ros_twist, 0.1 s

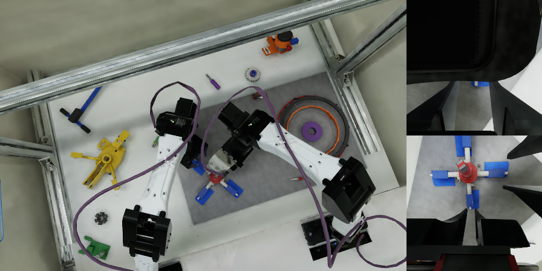R 309 -50 57, -28 42 -86, 85 53 -1, 19. L 330 61 71, -14 -7 -99, -55 84 2, 43. Camera 233 70 956, 18 -5 -98, -28 -96 0

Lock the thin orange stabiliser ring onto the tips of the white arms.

right_twist: {linear: {x: 0.036, y: -0.140, z: 0.018}, angular: {x: -0.08, y: -0.05, z: -0.41}}
right_gripper: {position: 0.018}
left_twist: {linear: {x: 0.000, y: 0.000, z: 0.000}, angular: {x: 0.00, y: 0.00, z: 0.00}}
left_gripper: {position: 0.043}
